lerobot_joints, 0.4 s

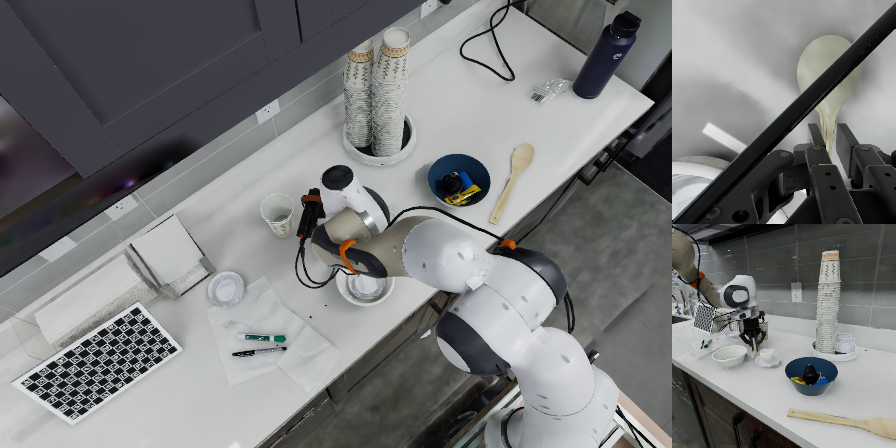R joints 12 28 -13 -107 4 135 142, 636 4 29, -1 -2 -100, 60 -80 1, 16. Camera 202 323 1241, 36 -25 -90, -63 -77 -5
{"j1.pos": 12.4, "j2.pos": 27.8, "j3.pos": -12.8, "j4.pos": -107.3, "j5.pos": 3.8, "j6.pos": 134.6, "j7.pos": 141.8, "grip.pos": 18}

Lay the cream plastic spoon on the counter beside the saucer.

{"j1.pos": 11.6, "j2.pos": 28.4, "j3.pos": -11.9, "j4.pos": -108.6, "j5.pos": 5.5, "j6.pos": 137.1, "j7.pos": 140.6, "grip.pos": 0}
